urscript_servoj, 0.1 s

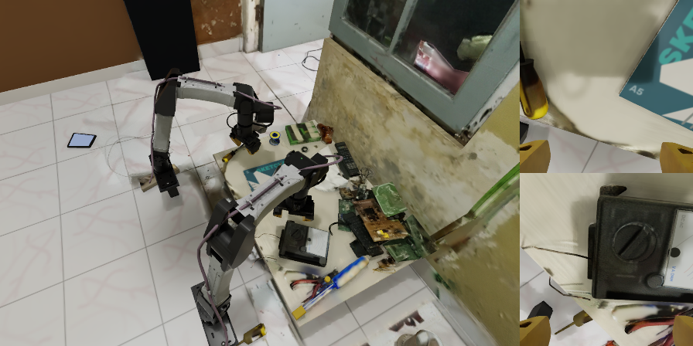R joints 20 109 103 -85 0 -34, 329 -189 164, -1 0 -100, 82 -58 -1, 63. L joints -22 111 96 -78 1 -44, 327 174 123, -4 1 -100, 36 -93 -3, 59. Camera 55 -517 938, 26 54 -80, 90 -44 0
servoj([0.3530, 1.8980, 1.7913, -1.4825, 0.0033, -0.6015]) # right
rq_move(83) # right
servoj([-0.3921, 1.9304, 1.6705, -1.3613, 0.0105, -0.7602]) # left
rq_move(95) # left

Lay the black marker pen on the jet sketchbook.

rq_move(80) # right
servoj([-0.3404, 1.8043, 1.6029, -1.3910, 0.0042, -0.6030]) # left
rq_move(93) # left
